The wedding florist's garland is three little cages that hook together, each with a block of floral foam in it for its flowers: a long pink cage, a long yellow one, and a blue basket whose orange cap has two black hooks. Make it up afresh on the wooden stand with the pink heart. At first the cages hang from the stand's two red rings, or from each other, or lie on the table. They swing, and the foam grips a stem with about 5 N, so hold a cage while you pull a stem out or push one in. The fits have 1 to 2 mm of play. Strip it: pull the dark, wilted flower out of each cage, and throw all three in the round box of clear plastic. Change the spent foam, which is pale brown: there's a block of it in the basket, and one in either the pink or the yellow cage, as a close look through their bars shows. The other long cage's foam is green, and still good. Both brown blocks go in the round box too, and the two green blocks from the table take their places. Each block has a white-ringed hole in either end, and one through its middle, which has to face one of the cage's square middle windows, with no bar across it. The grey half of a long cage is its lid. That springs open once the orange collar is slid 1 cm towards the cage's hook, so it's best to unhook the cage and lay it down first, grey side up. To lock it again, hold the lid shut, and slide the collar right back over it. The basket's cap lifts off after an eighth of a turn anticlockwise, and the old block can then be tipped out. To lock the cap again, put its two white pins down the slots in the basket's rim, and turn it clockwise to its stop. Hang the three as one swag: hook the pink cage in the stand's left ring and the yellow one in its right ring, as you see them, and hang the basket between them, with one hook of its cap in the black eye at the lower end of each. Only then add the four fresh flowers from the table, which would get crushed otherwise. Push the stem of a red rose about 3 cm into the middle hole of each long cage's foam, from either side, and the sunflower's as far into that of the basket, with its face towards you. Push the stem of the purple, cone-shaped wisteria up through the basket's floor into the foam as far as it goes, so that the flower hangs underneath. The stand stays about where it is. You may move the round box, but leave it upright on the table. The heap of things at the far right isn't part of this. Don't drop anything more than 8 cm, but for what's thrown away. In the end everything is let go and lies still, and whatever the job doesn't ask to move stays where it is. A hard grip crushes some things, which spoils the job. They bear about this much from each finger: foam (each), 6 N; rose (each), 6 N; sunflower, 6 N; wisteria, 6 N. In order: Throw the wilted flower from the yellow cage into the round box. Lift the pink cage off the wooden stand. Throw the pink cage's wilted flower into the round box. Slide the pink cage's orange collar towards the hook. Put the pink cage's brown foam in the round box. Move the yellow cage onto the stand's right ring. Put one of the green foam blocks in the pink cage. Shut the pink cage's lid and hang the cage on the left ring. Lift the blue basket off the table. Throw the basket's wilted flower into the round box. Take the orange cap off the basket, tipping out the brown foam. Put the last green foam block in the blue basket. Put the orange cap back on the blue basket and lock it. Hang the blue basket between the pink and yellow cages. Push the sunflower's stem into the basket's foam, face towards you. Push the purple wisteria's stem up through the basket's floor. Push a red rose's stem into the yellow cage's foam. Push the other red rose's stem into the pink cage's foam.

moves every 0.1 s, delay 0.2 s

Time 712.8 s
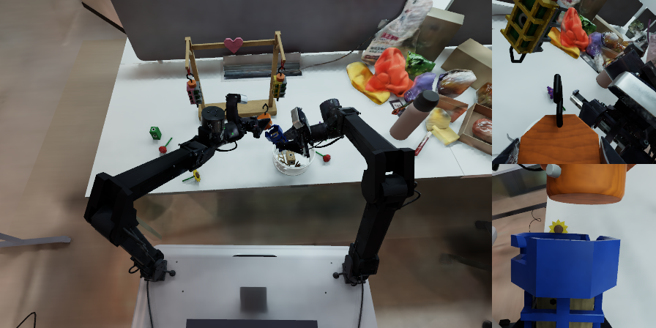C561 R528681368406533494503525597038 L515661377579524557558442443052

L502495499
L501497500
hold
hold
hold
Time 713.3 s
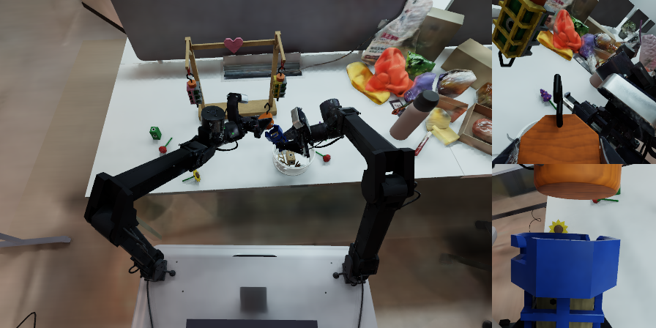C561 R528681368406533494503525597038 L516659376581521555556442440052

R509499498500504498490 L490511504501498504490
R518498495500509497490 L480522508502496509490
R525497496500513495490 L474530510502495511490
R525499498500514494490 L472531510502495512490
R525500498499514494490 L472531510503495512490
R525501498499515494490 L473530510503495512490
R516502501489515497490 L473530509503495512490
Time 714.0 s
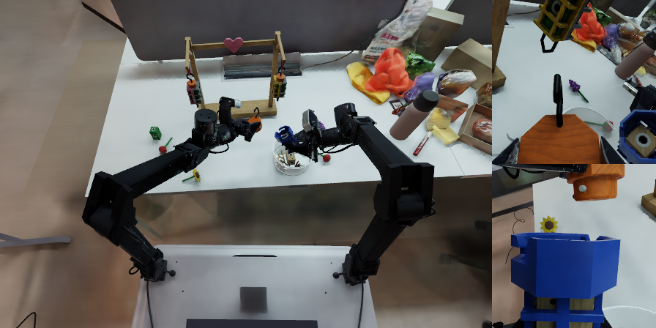C561 R536679365407537508518524596038 L507669380575529560565452442052

R507503504479514501490 L473531510503495512490
R503505504473514504490 L473532510502494513490
R502505503471515505490 L473532510503494513490
R501505503470515505490 L472532510503495512490
R501505503470514505490 L472533510502495512490
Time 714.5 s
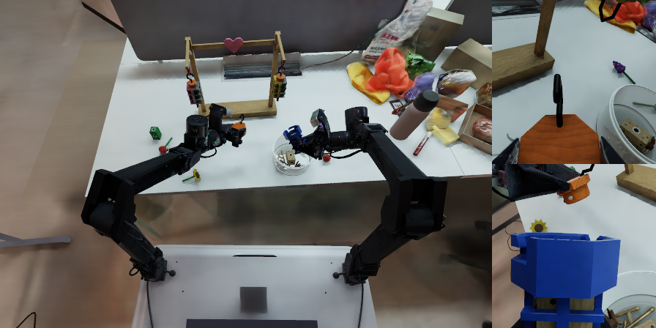C561 R541678364410540517536546581038 L494681384564539566577468445052

R502505503471514505490 L473532510502495512490
R502504503471515505490 L472532510503495512490
R501504503471515505490 L472532510503495512490
R501504503471515505490 L472531510503495512490
R501504503473514505490 L474528509503495511490
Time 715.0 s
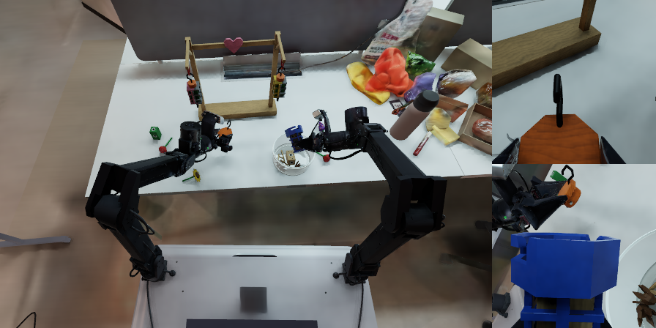C561 R541678364410540517543577547038 L483693388553546572584483449052

R502504503477512504490 L477525507502495510490
R502503503481510503490 L481521506502496508490
R501503503489506501490 L489513503501498505490
R502503503486507502490 L495513500
R502503503483509502490 L498516499
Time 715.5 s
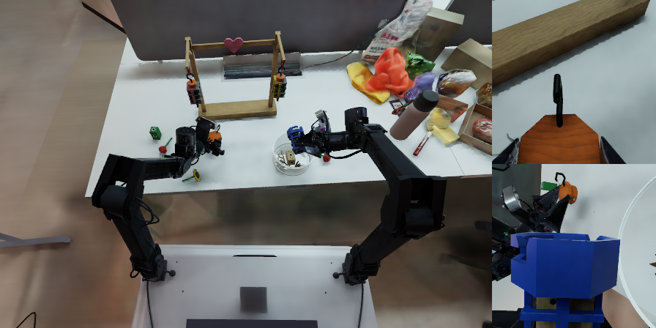C561 R541679364410540518541591504038 L471705392540550577589499454052

R502503503481509503490 L498518498
R502504503484508502490 L498515498
R501504503486508502490 L499512499
R501504503491505501490 L499510498
R501503503486507502490 L498510498
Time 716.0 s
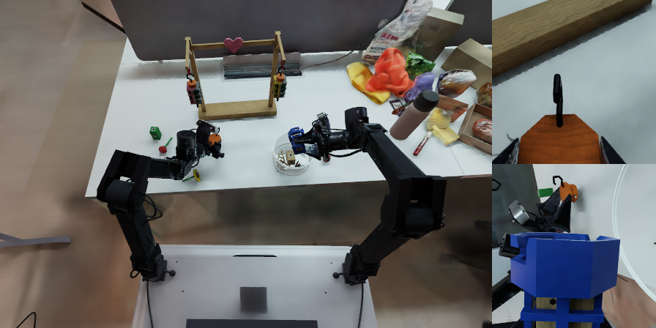C561 R541679364410541518536590477038 L471709393540550577589500454052

R501503503480511503490 L498511498
R501503503474513505490 L498513498
R502503503481510503490 L498511497
R502503503476512504490 L498507497
R502503503466517506490 L498505498
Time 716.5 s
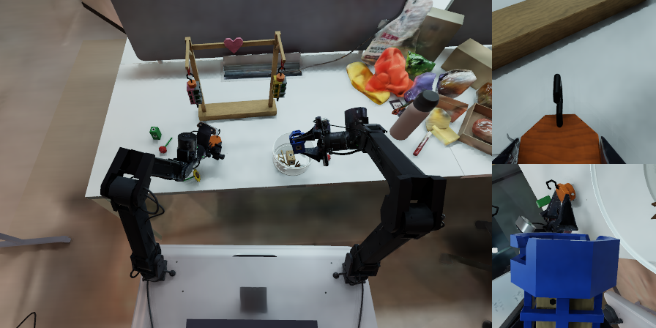C561 R541679364411541518527582449038 L471712393540549577589500454052

R502503503459520508490 L498505498
R502503503457521509490 L498506498
R501503502472514505490 L498506498
R501503502487507501490 L498504498
R502503502497502499490 L498503499
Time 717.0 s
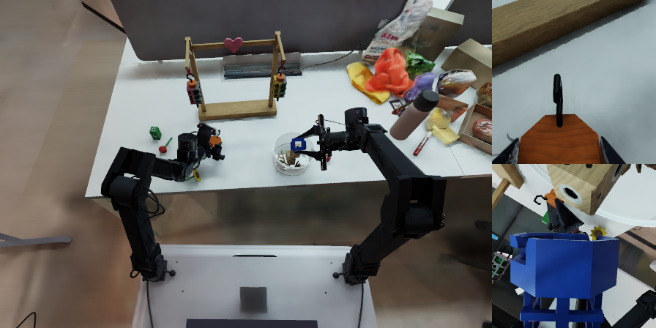C561 R541679364411541518505549413038 L471713392540549577589500454052

R502504503 L499503499
R501503502 L499503499
R501503503 L499503499
R501503503 L499502499
R501503503 L499502499
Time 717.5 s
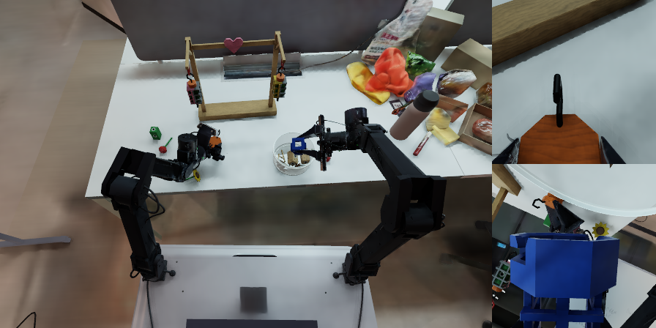C561 R541679364411542518499539408038 L471713392540550577589501454052

R501502502 L499502499
L500502499
L500502499
L500502499
hold
